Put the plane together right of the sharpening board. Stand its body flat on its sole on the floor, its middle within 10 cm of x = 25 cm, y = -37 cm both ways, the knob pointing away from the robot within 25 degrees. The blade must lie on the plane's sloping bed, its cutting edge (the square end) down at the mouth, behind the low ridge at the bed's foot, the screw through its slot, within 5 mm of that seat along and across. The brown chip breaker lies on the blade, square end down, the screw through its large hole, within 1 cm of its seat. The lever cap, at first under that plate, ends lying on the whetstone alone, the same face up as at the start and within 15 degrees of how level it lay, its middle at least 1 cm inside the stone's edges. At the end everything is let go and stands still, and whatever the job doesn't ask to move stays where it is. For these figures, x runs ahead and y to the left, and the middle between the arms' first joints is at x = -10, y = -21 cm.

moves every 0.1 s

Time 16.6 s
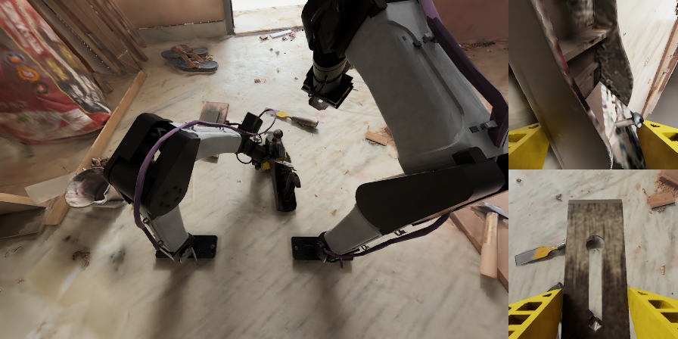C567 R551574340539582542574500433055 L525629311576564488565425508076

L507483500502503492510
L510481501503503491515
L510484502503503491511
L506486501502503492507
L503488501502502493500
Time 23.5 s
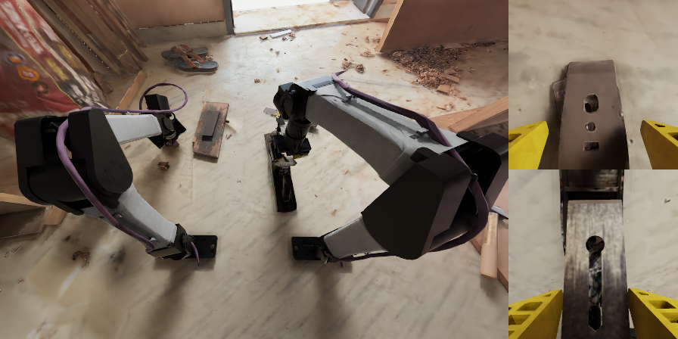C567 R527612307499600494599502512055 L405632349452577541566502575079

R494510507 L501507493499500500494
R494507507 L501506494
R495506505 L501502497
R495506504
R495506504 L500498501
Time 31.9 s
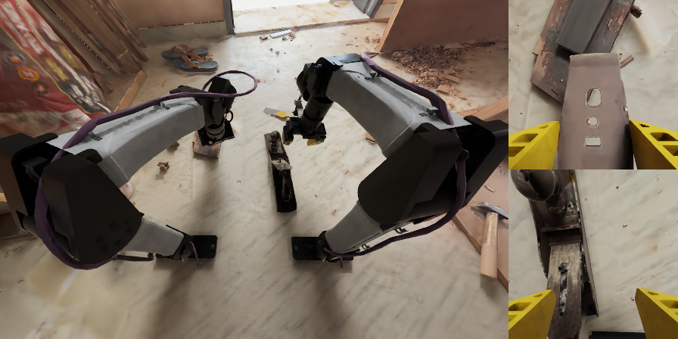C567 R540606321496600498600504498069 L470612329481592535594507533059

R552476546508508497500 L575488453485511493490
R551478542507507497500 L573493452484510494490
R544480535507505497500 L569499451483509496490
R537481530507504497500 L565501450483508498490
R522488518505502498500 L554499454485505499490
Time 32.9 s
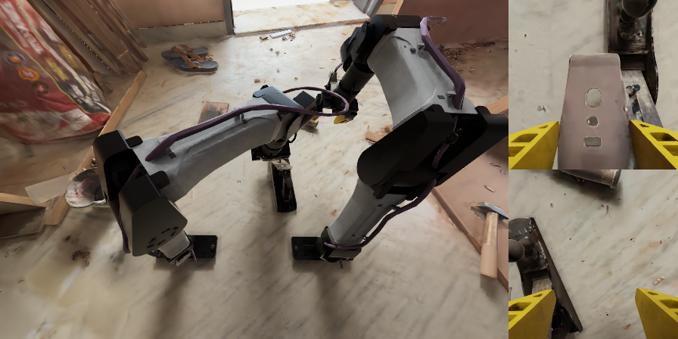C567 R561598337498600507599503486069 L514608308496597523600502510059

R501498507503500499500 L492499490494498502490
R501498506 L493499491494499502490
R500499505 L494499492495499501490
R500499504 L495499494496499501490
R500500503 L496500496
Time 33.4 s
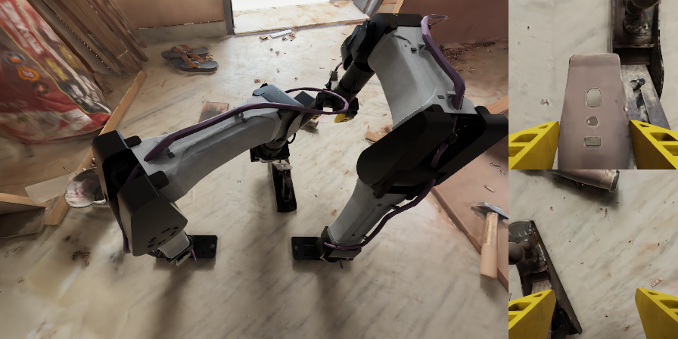C567 R561597338499600508599502486069 L513608306494598519599504511059

L497500498
hold
hold
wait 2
L510501502
L520501503
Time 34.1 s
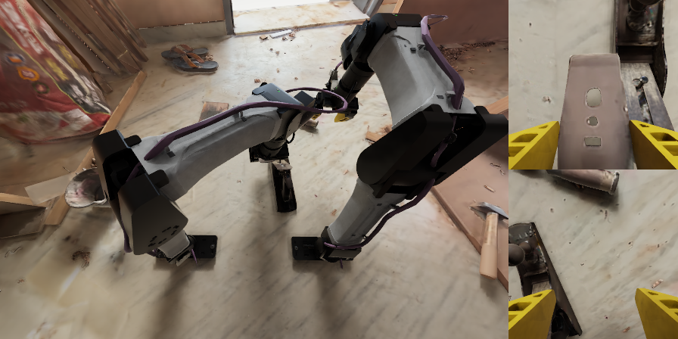C567 R561597338499600509599502486069 L513608306494598517599504512059

L532503504
L539506503
L538509499
L533511497
L520512496
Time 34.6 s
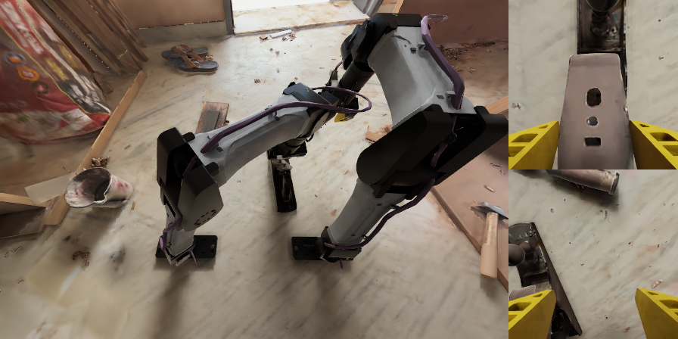C567 R561597338499600509599502486069 L527610309496598518599502511059

L511512497
L504508496
L502505497
L502503497
L503503497
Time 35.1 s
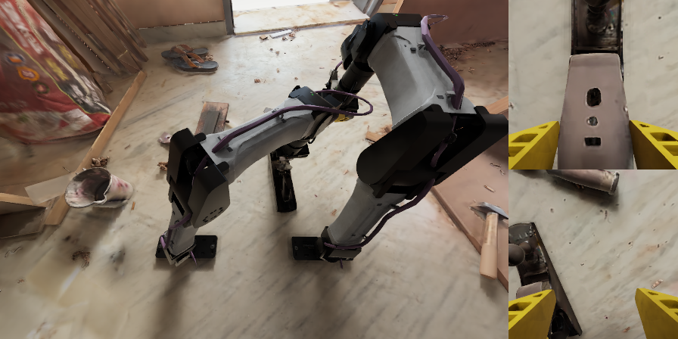C567 R561597338499600509599502486069 L529612309495598517599503513059

L503503497
L502503497
L502502497
L501501498
hold
L499501501
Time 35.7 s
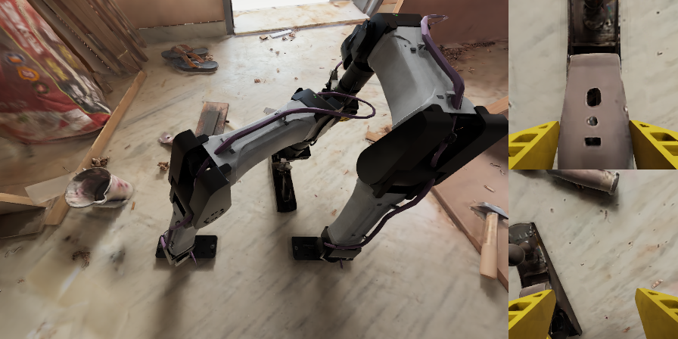C567 R561597338499600509599502486069 L530613308495598517599503511059

L498501501
L499501501
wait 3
L499501501
L499503502500500499490
L498506503
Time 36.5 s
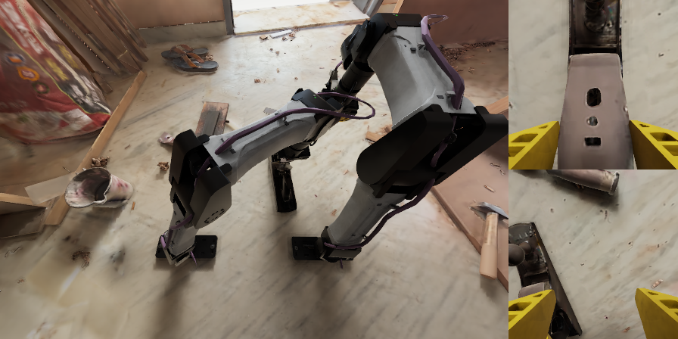C567 R561597338499600509599502486069 L529613308494598518599504512059

L498510504
L499512505
L501513507
L501514506
L500515504
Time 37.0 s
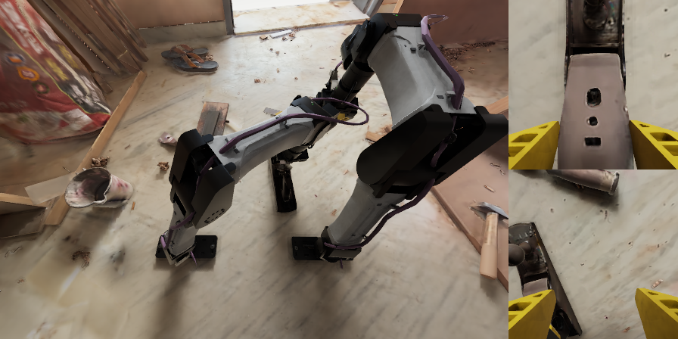C567 R561597338499600509599502486069 L529617309494598518599504512059

L501513501
L501511497
L503507495498501498490
L503504493497501498490
L501501493495501497490
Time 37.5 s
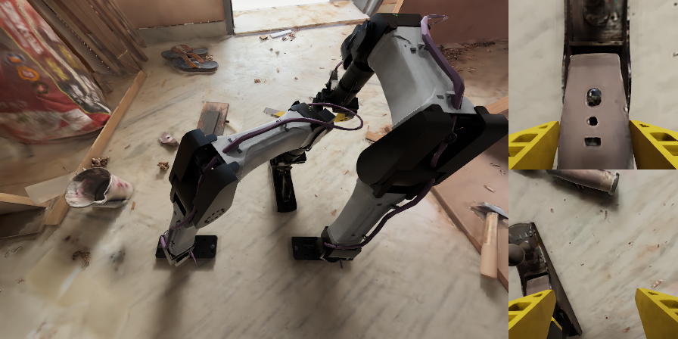C567 R561597338499600509599502486069 L529621308493598517599505512059

L501499491493500497490
L500499490492500497490
L500498490492500498490
L501497492494500498490
L501497495495500498490
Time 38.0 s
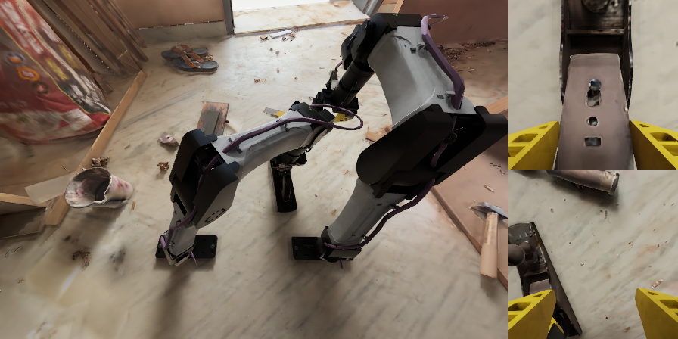C567 R561597338499600509599502486069 L529621306494599512599504511059

L502497497497500498490
L502498497497500498490
L502498497497500498490
L501498498497500498490
L501499498
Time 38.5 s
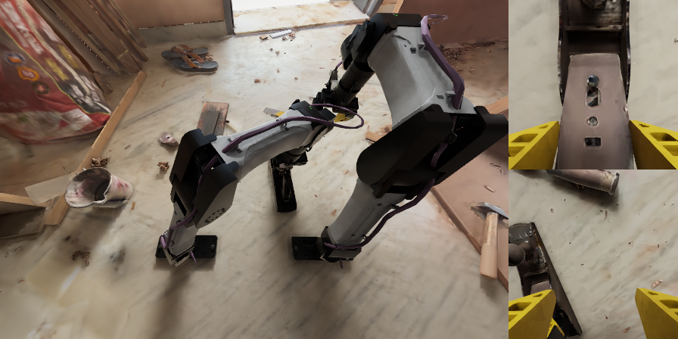C567 R561597338499600509599502486069 L530620305496599510599503511059

hold
hold
hold
hold
L500500500500500500515
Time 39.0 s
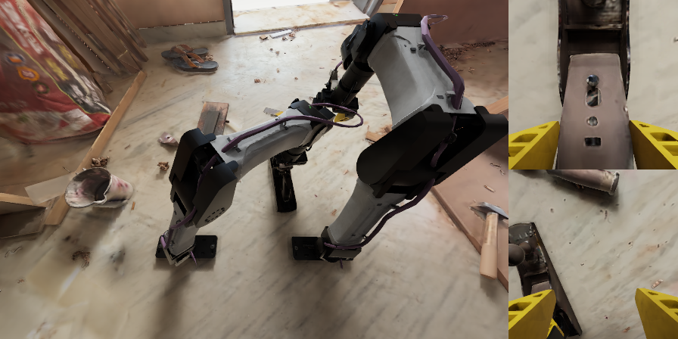C567 R561597338499600509599502486069 L530620305496599510599503512059

L500500500500500500515
L500499500500500500514
hold
L495493505503499501500
L491487510506498502500
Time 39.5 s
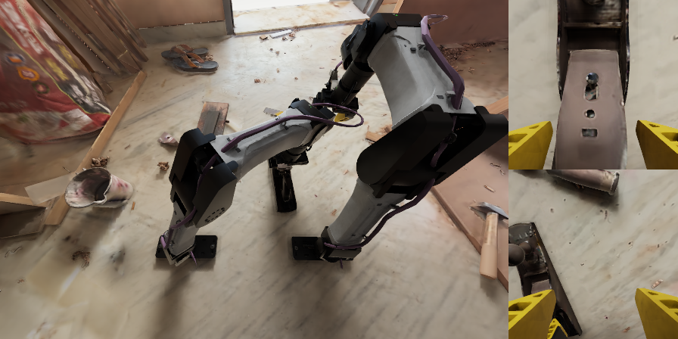C567 R561597338499600509599502486069 L530620305496600509599503511072

L477482519507495503500
L462478527507492504500
L441480533505486505500
L425482534504484506500
L414487531502482507500
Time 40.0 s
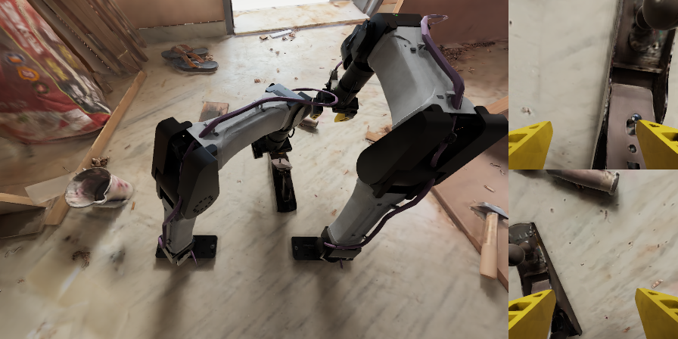C567 R561597338499600509599502486069 L512617316490599509596507528072

L412493527500482507500
L413497525501483507500
L414498523501484506500
L414498523503484505500
L416497525505484504500
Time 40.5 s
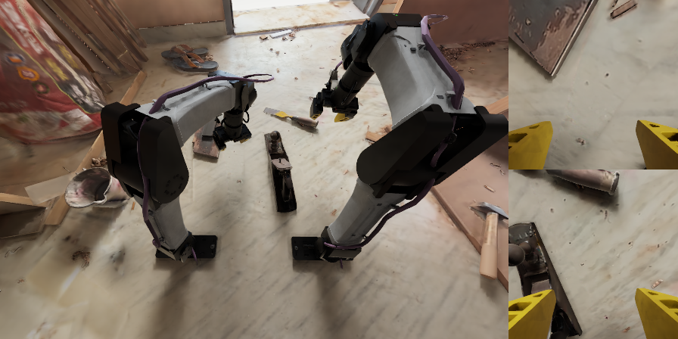C567 R561597338499600509599502486069 L477620327482598500584515553072

L416497525507484504500
L417498525508485505500
L416498525510485505500
L416498525511486505500
L415500525512486505500
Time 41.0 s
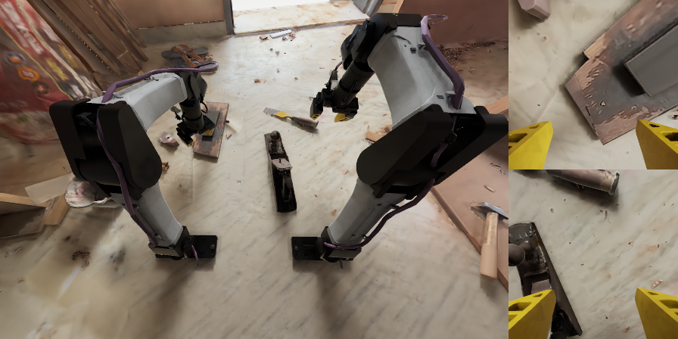C567 R561597338499600509599502486069 L442622337480598501566513574072

L415501525512486506500
L418504525512487506500
L420506526512488507500
L430507526512490507500
L439504525512492507500
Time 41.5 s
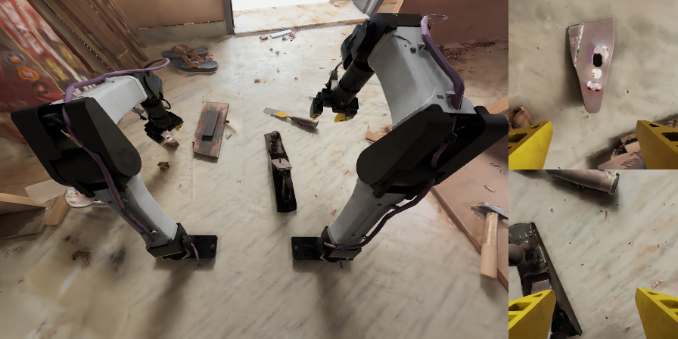C567 R561597338499600509599502486069 L410624343476597507549506587072

L462500519509496506500
L480497515507499505500
L492496511505501505500
L495497509504501504500
L496497508503501504500
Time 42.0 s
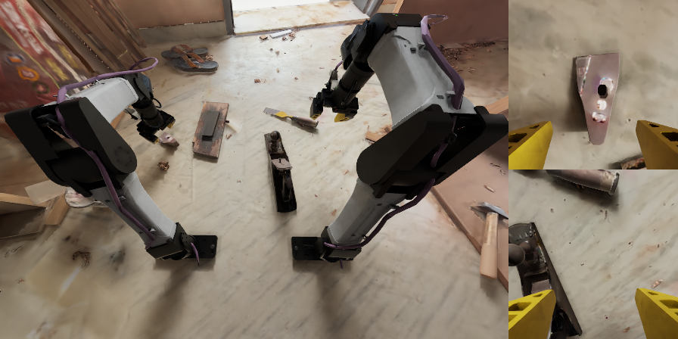C567 R561597338499600509599502486069 L403625346474596511546503589072

L496497506503501504500
L497498505502501503500
L498499504
hold
hold
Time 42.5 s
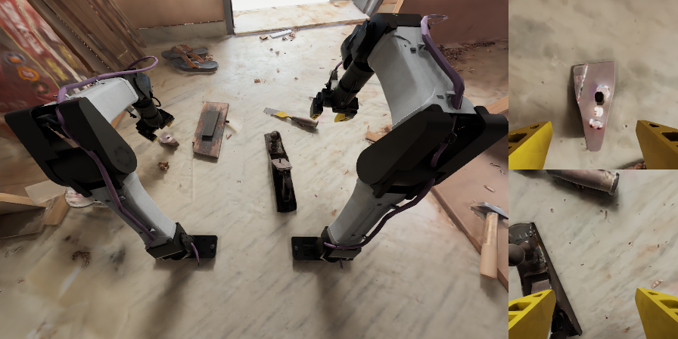C567 R561597338499600509599502486069 L402624347471595513547502588072

hold
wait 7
L501510498
L501519499
L501530498
L500535500500501500500
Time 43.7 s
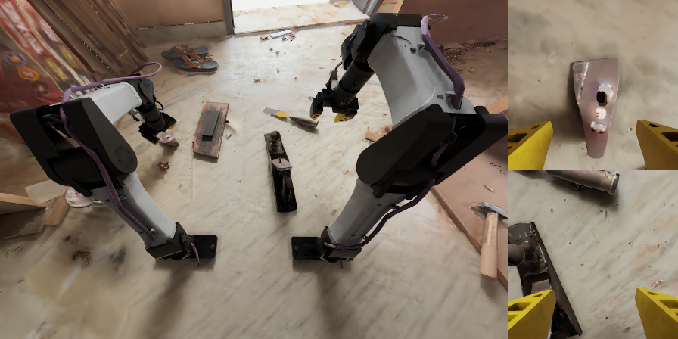C567 R561597338499600509599502486069 L403629346471595512547503588072

L500536502
L500534504
L499526505
L499519506
L499511505
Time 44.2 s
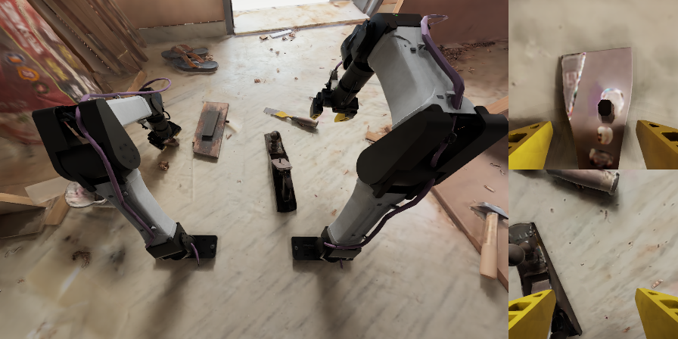C567 R561597338499600509599502486069 L403639346471595512547503588072

L499507503
L500505501
L501505499
L501505499499500500460
L501505498499500500460
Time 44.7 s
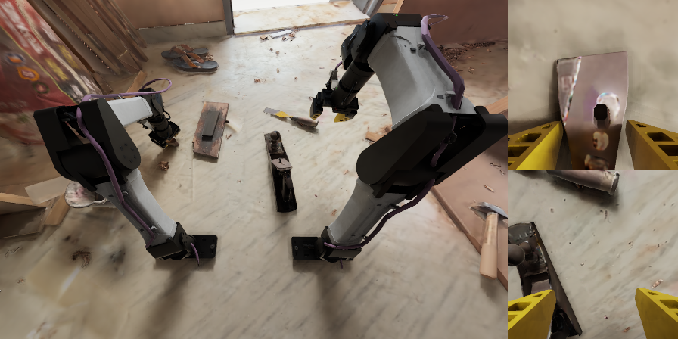C567 R561597338499600509599502486069 L402640347471595514547502588051

L501505499499500500460
L501505499499500500460
L501505499499500500460
L501504499499500500460
L501504499
L501505499
L502496500499502500490
L503487501499503499490
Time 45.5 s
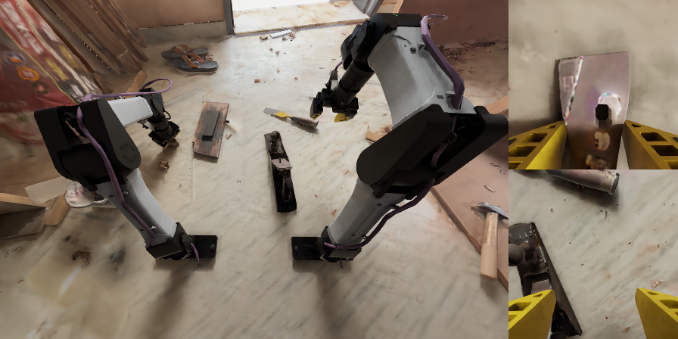C567 R561597338499600509599502486069 L402640347470594513548503588047

L507477504499510499490
L512467508498517498490
L519459515498528497490
L524453522500536496490
L526451526502542497490
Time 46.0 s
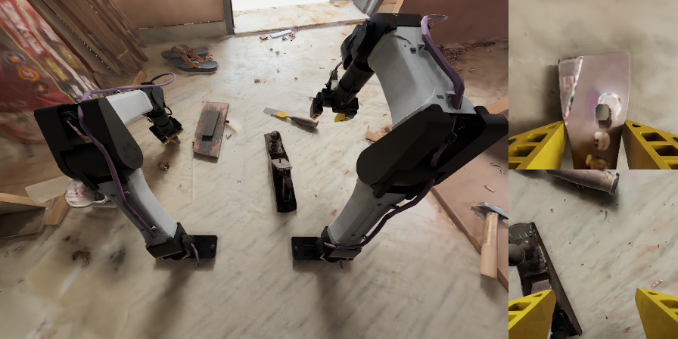C567 R561597338499600509599502486069 L409635350477596515569506572047

L528452526503545497490
L530453525504547497490
L531452526505548498490
L530453525506547498490
L530456524507547498490
